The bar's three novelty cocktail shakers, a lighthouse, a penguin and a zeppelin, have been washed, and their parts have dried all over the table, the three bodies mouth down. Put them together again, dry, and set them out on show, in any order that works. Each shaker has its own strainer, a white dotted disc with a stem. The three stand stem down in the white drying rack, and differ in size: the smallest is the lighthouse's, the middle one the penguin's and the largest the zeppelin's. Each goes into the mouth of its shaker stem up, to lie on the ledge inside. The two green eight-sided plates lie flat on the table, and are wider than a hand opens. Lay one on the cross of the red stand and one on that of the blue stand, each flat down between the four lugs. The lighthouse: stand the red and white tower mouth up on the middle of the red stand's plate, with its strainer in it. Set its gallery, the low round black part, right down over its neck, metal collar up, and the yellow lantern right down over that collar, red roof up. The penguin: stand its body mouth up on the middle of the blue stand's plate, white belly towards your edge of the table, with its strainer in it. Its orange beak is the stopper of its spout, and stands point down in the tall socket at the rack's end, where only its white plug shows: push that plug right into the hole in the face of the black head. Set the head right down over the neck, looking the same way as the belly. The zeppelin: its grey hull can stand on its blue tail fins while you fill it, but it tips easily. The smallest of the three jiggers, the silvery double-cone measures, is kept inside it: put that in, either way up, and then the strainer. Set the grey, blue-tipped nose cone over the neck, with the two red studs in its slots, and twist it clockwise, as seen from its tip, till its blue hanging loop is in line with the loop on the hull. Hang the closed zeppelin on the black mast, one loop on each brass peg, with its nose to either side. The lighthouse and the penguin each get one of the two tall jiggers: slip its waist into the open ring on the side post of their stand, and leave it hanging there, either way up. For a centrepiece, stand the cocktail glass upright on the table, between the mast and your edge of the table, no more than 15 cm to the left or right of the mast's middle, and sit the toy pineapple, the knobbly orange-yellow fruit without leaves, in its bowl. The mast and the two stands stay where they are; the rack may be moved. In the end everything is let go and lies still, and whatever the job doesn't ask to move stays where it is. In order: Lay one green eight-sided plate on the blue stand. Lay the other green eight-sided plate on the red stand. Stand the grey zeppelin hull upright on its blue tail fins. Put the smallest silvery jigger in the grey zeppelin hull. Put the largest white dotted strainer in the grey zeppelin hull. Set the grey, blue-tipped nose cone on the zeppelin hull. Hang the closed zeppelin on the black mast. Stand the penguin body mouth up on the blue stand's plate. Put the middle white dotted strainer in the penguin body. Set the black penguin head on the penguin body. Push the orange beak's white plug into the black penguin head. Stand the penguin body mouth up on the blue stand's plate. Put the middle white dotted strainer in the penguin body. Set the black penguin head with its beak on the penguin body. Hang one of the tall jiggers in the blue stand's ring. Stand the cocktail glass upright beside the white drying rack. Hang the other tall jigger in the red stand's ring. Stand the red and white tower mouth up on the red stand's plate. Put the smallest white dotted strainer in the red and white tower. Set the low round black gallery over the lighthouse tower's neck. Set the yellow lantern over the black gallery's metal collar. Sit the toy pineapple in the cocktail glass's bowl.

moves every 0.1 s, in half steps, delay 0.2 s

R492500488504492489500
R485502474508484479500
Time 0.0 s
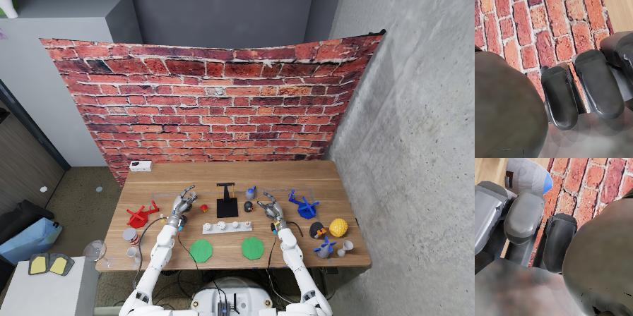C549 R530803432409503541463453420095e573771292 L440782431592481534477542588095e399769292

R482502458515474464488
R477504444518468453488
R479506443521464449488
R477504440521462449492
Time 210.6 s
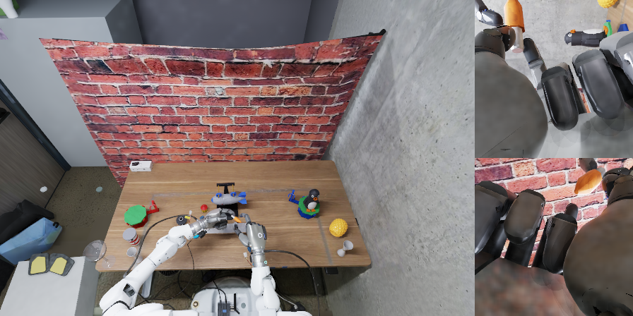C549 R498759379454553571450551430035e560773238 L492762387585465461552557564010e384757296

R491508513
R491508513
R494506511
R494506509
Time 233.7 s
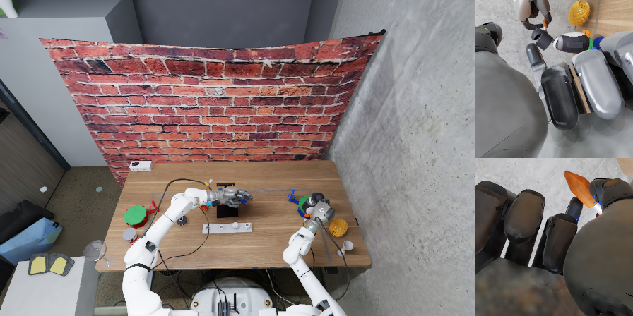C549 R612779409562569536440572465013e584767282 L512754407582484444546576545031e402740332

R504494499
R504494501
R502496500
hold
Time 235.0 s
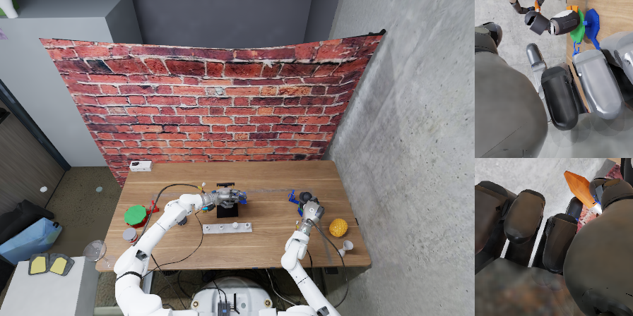C549 R593779412556565551454576454013e583769275 L502757408591497459531571564031e391744320

R378508496505468507491 L448530467526480513500
R380506490506470509491 L453534462526482513500
R380502486508472510491 L455536460527482516500
R379502483508472512491 L467536463520486512500
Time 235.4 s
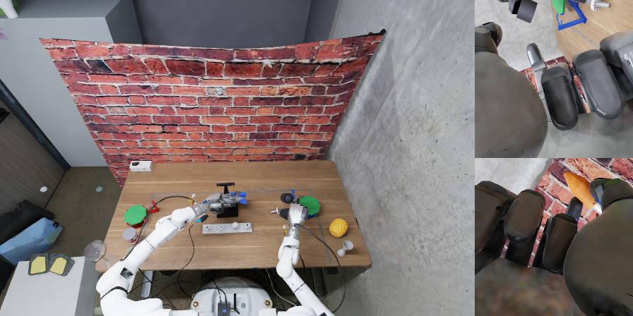C549 R569779412542564565462577449013e582770271 L491763402596513475513558580031e380746306

R379502481505472513491 L476532467514492511500
R380500478505474515491 L488518481507496506500
R381498474507474518491 L495506493
R380496469506472520491
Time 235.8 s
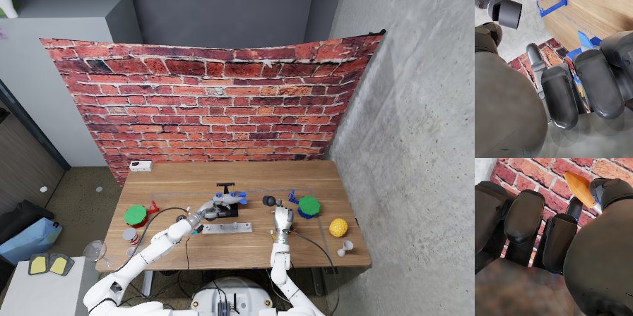C549 R546778409523562575466577446013e579772267 L486769397596522484503550587031e375745297

R382494468506472520491
R385492464506474522491
R385492462506474522491
R386490458505474524491
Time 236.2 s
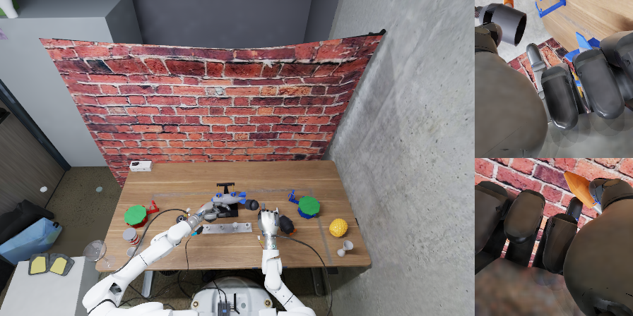C549 R522776403500559581465576444013e575774264 L486769397596522484503549587031e374745296

R387488454503476525491
R410492461502480521491
R431494470501484516491e494502501
R438492473500484510491e499500504 L505502495
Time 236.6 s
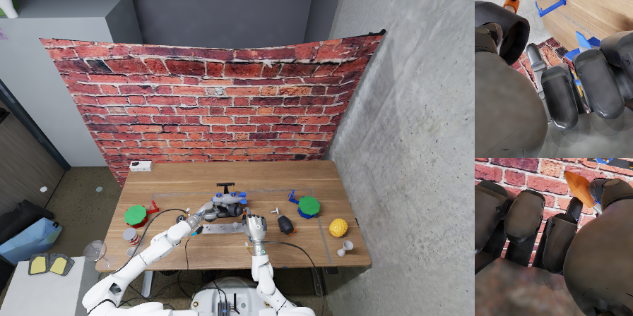C549 R506774396481555581462572442013e571775262 L485768397596522485502549587031e374745296

R446490477501486504491 L510502492
R449488479503488505491 L513502488
R449488479503488505491 L513502488
R451488480501488504491 L513502486
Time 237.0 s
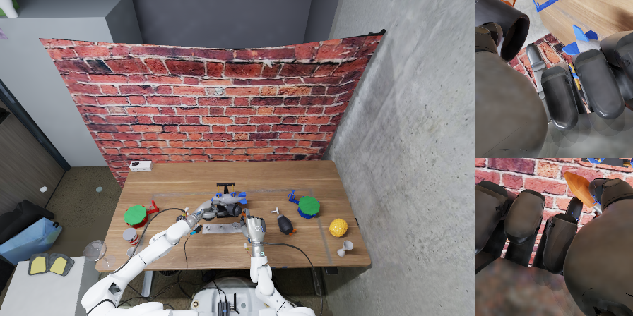C549 R504774396479555581460571442013e571775262 L484768398596523486501548588031e374744296

R451488480502486502491 L515502487
R451488480502488502491 L515502487
R453488480501488504491 L515502487
R453488480501488504491 L515502487
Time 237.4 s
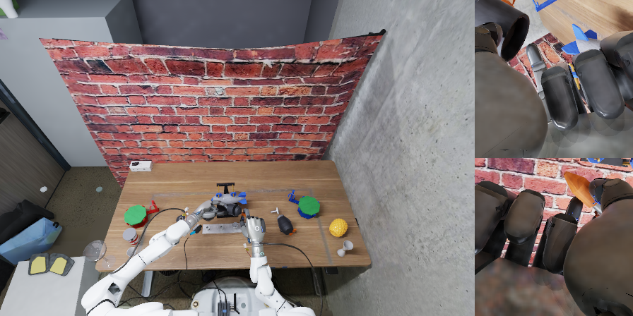C549 R504775395479555581461571442013e571775262 L484768398596523487501548588031e374744296

R453488480501488504491 L515502487
R453488480501488504491 L515502487
R453488480503488505491 L515502487
R453486480503488505491 L515502487
R453488480501488504491 L515502487
R500500500500500500491 L500500500500500500500
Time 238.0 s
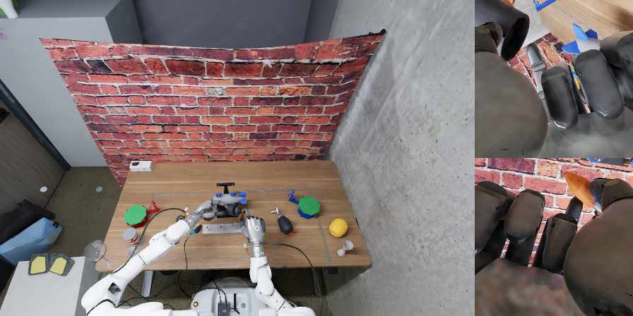C549 R504774395479555581460571442013e571775262 L484768398596523487501548588031e374744296

hold
R494498499
R495500497
R495500497
R494500499 L491502494
R494500499 L480502490
L465500483502502502500
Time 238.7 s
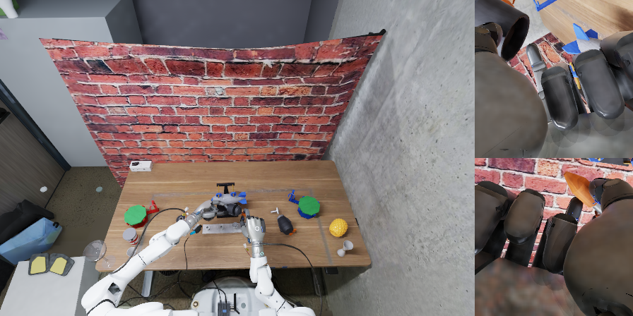C549 R504774395478554581460571442013e571775262 L483768398596523486501548588031e373743295

L453496478503504505500
L461484463517520518507
L472474449528536532507
L494464448539544541508
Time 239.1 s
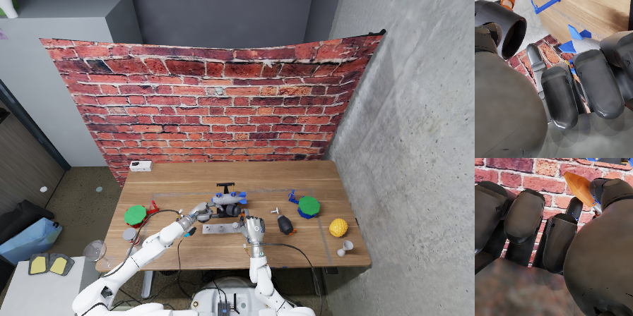C549 R503774395478554581460571442013e571776262 L476768392594529481504544590034e369737292

L514460452545546542506
L534460456547544540508e505494524
L541466461549542541506e512506531
L543466470553540541509
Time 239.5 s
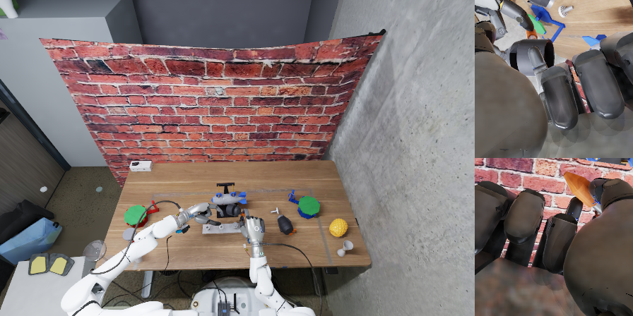C549 R503774395478554581460571442013e571776262 L478762381570563468525521595044e366730294

L539468477554536544507
L536474485554532544508
L533478488556528544506
L527480495558522545509
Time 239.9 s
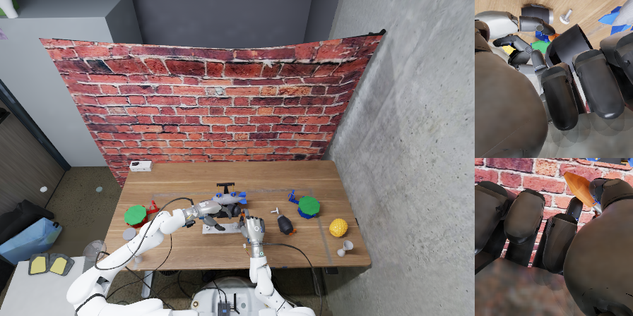C549 R503774395478554581460571442013e571776262 L484758377542589480544500590053e368730300

L526480501561520543507
L529480516561508541512
L531482527564498538510
L536490532553482521510
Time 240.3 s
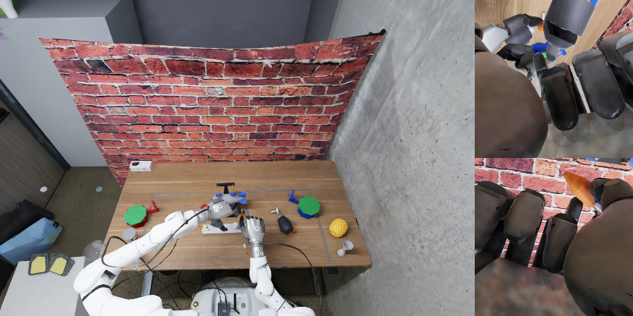C549 R503774395478554581460571442013e571776262 L488755379505597524560478577067e374731310

L538500536542468506506
L529516530528456491500
L521526525520450482500
L509538514508456483500
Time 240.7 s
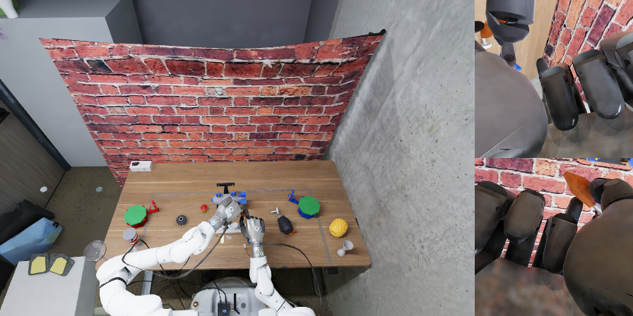C549 R503774395478554581460571442013e571776262 L493751389487582556544454577076e386743316

L503538505502466488500
L500522502501482494500e545544481
L502514498e519522488
L500504502
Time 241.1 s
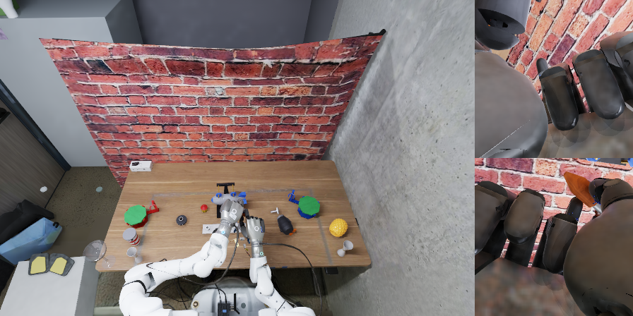C549 R503774395478554581460571442013e571776262 L494756391481581556519447583076e400758315

hold
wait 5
L494512511498498502500
L488522518
L488524518498496500500
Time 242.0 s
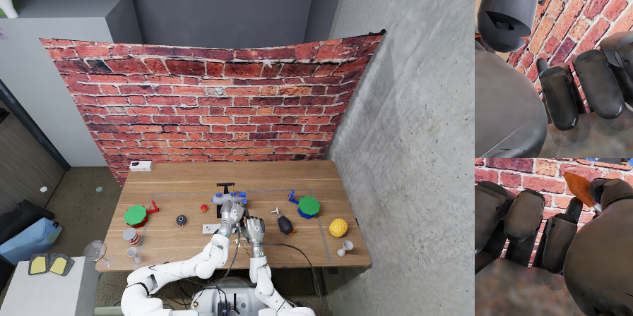C549 R503774395478554581460571442013e571776262 L494757392481581555519448583076e402760314

L487520514
L492518511
L494516509e502510488
L494516509e502510488
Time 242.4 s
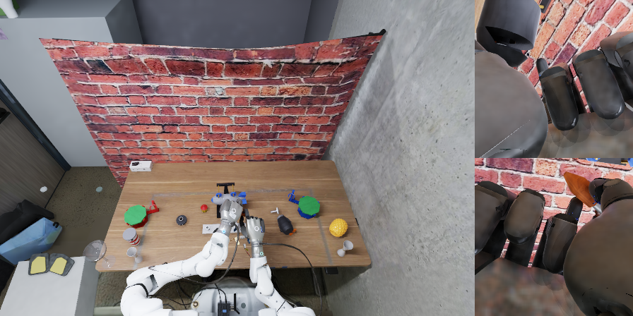C549 R503774395478554581460571442013e571776262 L492761395480581555517448584076e401760313

L494516509
L496510507
L495510505
L495510505
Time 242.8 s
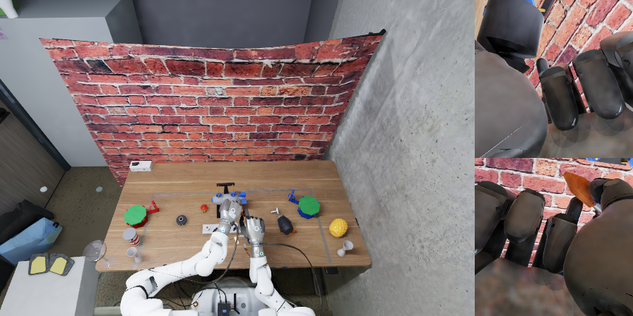C549 R503774395478554581460571442013e571776262 L492763397480581555517448584076e401761311

L495508503498498502460
L496504501498498502460
L498500502500500500460
L498500502500500500460
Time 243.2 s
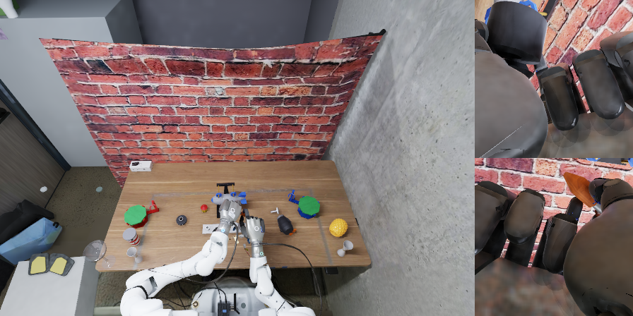C549 R503774395478554581460571442013e571776262 L491765397479582554517449584054e401761311

L498500502500500500460
hold
hold
hold
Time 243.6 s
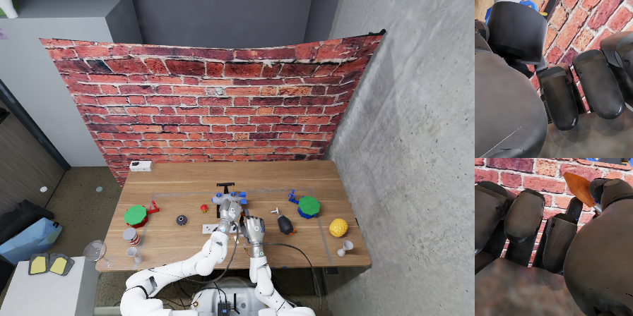C549 R503774395478554581460571442013e571775262 L491765397479582554517449584054e401761311

hold
R498500500503496505491
R498502502508492510491
R500502502510490510491
R500504502511492508491
R500504502511492508491
R500504502510490510491
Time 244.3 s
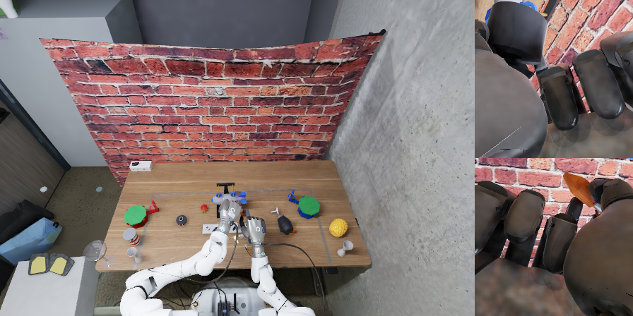C549 R503775396470547583458571444013e572775263 L491765397479582554517449584054e401761311

R498504502510490510491
R498504502508490510491
R498504502505494505491
hold
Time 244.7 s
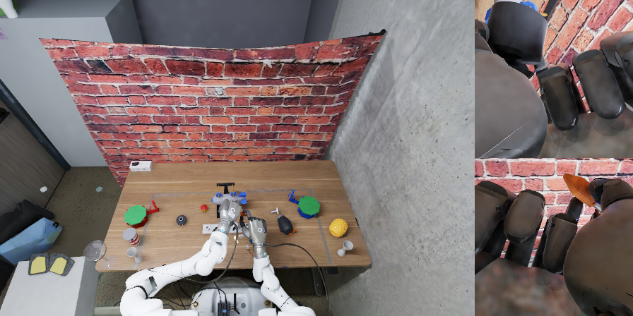C549 R503775396461539583456572446013e572775265 L491765397479582554517449584054e401761311

hold
hold
hold
R498498502
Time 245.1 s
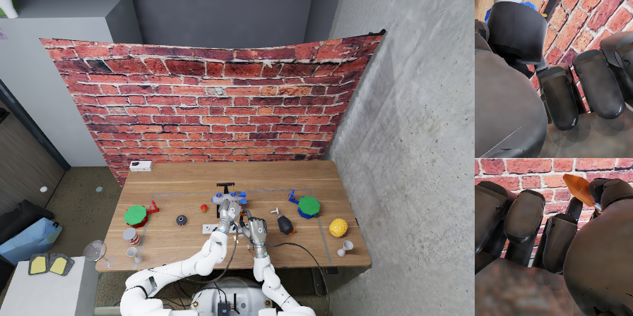C549 R503775396460538583456572446012e573775265 L491765397479582554517449584054e401761311

R494496501
R492494500
R490494500
R490492500
R488490500 L503500496
R488492500 L505502497
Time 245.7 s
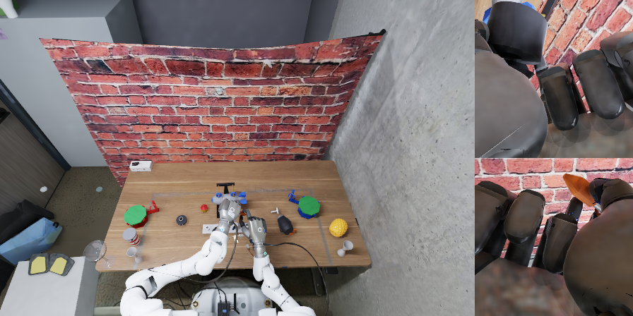C549 R502775397461538584456572447012e572775266 L490764398479582554517449584054e401761311

R490492498 L505502497
R490492498 L505502497
R490494498 L505504497
R491494496 L505504495
R491494496 L505504495
R491494496 L505504495
R491494496 L505504497
R493494496 L505504497
R493494496 L505502497
R493494496 L505502497
R493494496 L505504497
R493494496 L505504497
R496498497 L505502497
R501500496 L505502497
R503504495 L505502497
R507506495 L503502496
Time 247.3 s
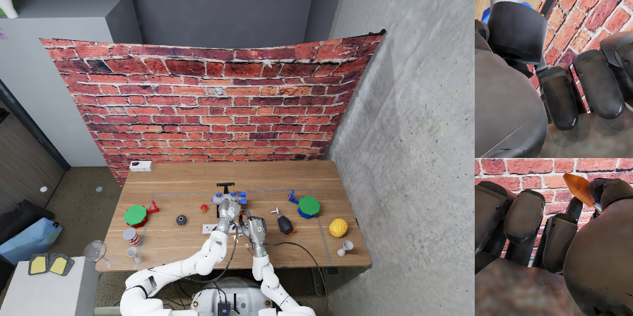C549 R502775397461538584456572446012e572775266 L490764398479582554517449584053e401761311

R507508495
R509508498
R511508498
R513510498e494502489
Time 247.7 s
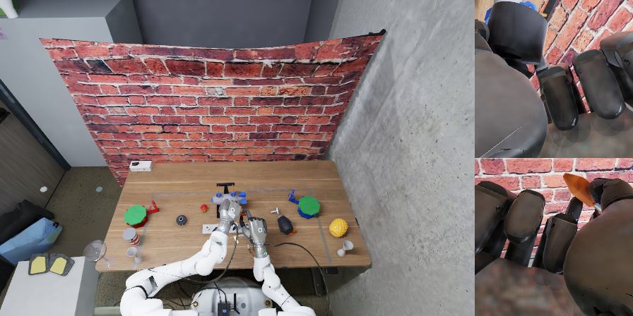C549 R503775396460538583457572446012e572775265 L491765397479582553517449584053e401761311

R515512499e493502486 L497498504
R516514499 L497498504
R514512501 L495496503
R512512502 L495496505
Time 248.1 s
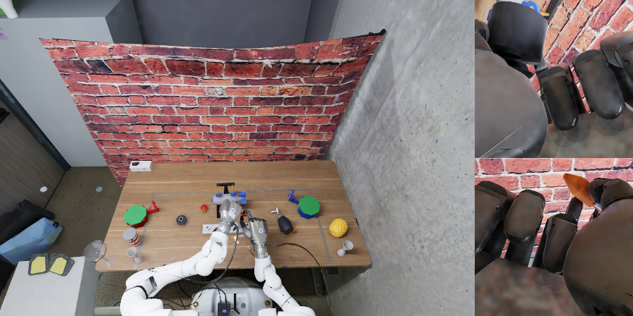C549 R503776396459537583457573446012e572775264 L492765397480582553518450585053e401761311

R512510502 L495496505
R512510502 L495496505
R512510502 L495496503
R512510502 L495496503
R512510502 L497496504
R512510502 L497496504
R512510502 L497498504
R512510502 L497498504
R512510502 L497496504
R512510502 L497498504
R512510502 L497498504
R512510502 L497498504
R512510502 L497498504
R512512502488494500491 L497498504
R512512502479486502491 L497498504
R514508503477484501491 L498496502
R512508502477484501491 L498496502
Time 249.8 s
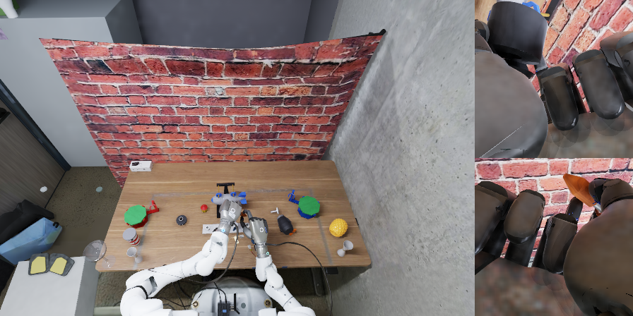C549 R503776396453542578459568439012e575773264 L491765397479582553518450585053e401761311

R506494501479480504491 L506510493
R508490502479480504491 L508510491
R509490504481482502491 L506508493
R505492503481482502491 L503504495
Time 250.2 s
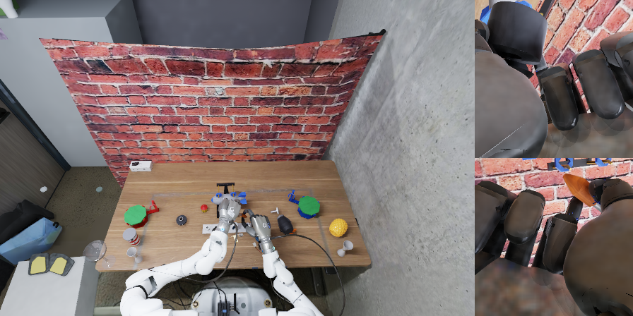C549 R504779396443554562467554423012e583769265 L491764398479581554517448584053e401761311

R505492503490490500491 L503502496
R507488506
R504492503
R504496503
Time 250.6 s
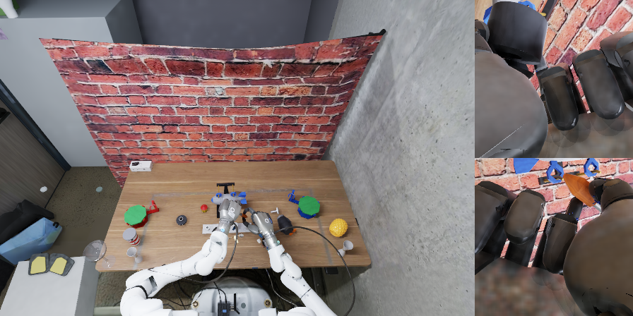C549 R505778396438558552474547416012e588766267 L491764398479582554517449584053e401761311

R504496503
R504496503
R504496503
R502496502
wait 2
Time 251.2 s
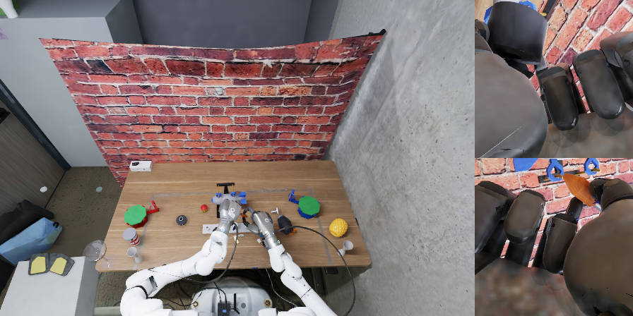C549 R505778396438558553474548416012e588766267 L491764397479582554517449584053e401761311

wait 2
R496496501
R489492502
R488490500
R488494498
R490496500
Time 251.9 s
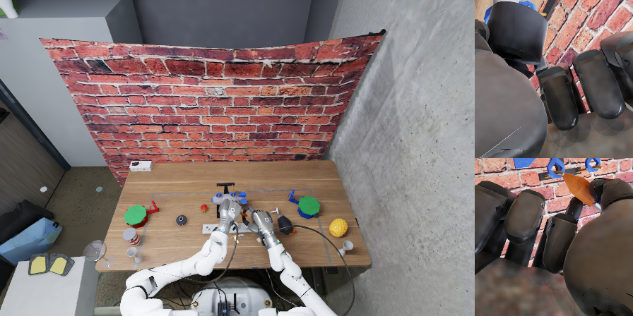C549 R504776397438558553473548416012e588766267 L491764397479582554517449584053e401761311

R490498500
R490496498
R488494498
R486492497
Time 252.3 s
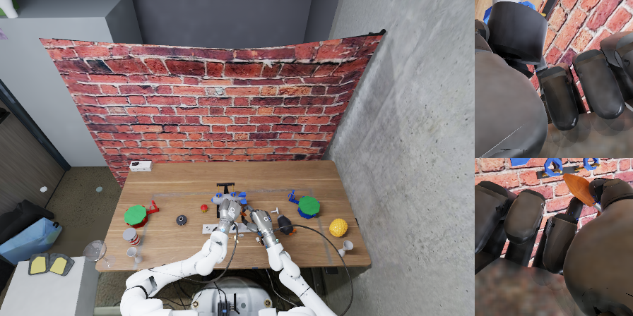C549 R503776397438558553473547416012e587766268 L491764398479582554517449584053e401761311

R486492497
R488494498
R492498498
R496500499
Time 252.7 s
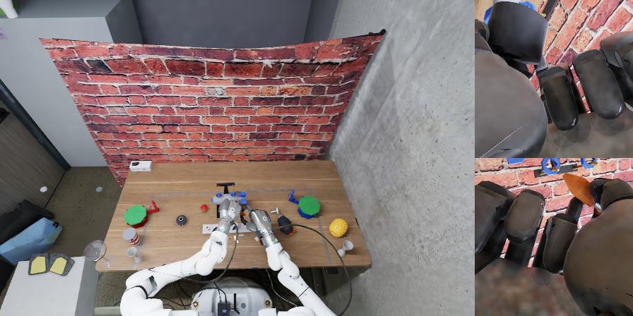C549 R502774397438558553473547416012e587767268 L491765397479582554517449584053e401761311

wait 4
R494498499
R492496500
R490492500
R490492498
R488490498
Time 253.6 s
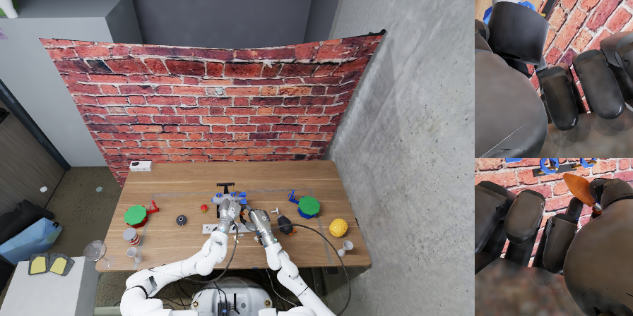C549 R501774397438558553473547416012e586767268 L491764398479582554517449584053e401761311

R486488497
R486486497 L502504498
R484486497 L503504496
R486486497 L503504496
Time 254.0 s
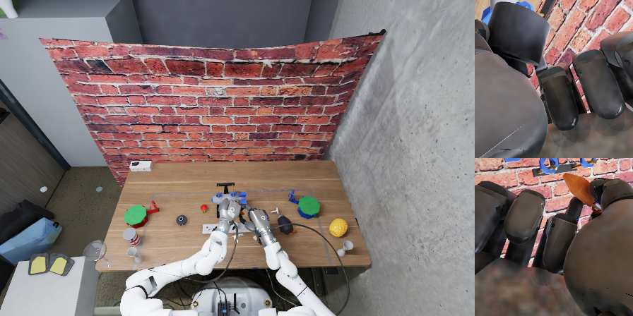C549 R501774398439559553473547416012e586768269 L490764398479581554517448584053e401761311

R487486495 L505506497
R489486494 L505506495
R489486494 L505506495
R489488494 L505506495
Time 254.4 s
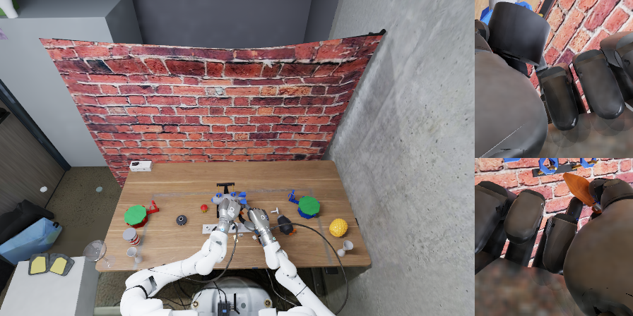C549 R500774398439559553473547416012e586767270 L490764398479581554516448584053e401761311

R489488494 L505506495
R489488494 L505506495
R489488494 L505506495
R489488494 L505506495
R489488494 L505506495
R489488494 L505506495
R489488494 L505506495
R489488494 L505506497
R489488494495490503491 L505506497
R491488494489482506491 L505506495
R493486496487478505491 L505506497
R495486497485478503491 L505506497
R495486497485478503491 L505506497
R496486497487478503491 L505504497
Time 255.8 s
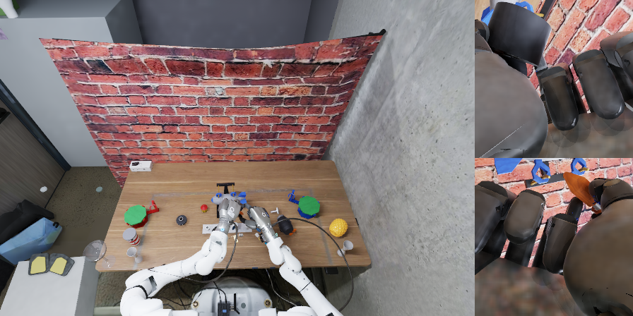C549 R500774398432563538482535408012e589765273 L490764398479582554517449584053e401761311

R495486497496486501491 L503504496
R495486497 L502504498
R495488497 L502506498
R495488497 L502506498
